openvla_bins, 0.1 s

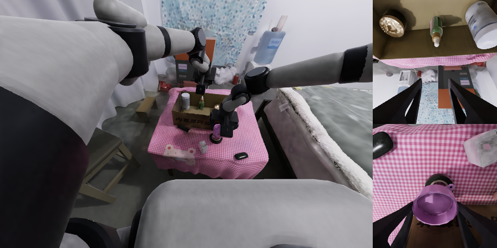R 157 26 516, 1 69 72, -98 -12 13, 67. L 99 -222 607, 16 20 97, -96 -19 20, 43. Base. Camera 461, -1 -70 -72

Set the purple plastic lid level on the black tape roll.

127 129 129 127 128 128 76 128 128 128 128 128 128 124 128 128 128
